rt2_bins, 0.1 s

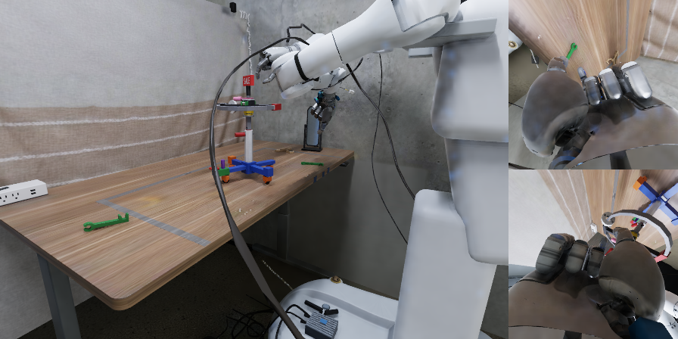R 588 -125 380, 45 30 -84, -44 -74 -50, 22, tips -48 -146 232, -45 -174 232, -20 -142 134, 1 -143 131, 21 -149 123. L 376 -262 164, 47 16 -87, 35 -93 2, 26, tips -65 147 218, -64 182 219, -32 149 122, -11 151 120, 9 157 112. Camera -16 916 329, 50 -82 -27, -85 -52 0

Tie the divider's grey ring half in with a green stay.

0 133 124 130 142 139 113 187 128 128 128 128 128 128 128 128 128 128 128 128 128 128 128 132 119 111 128 128 128 180 128 128 128 128 128 128 128 128 128 128 128 128 128 128 128
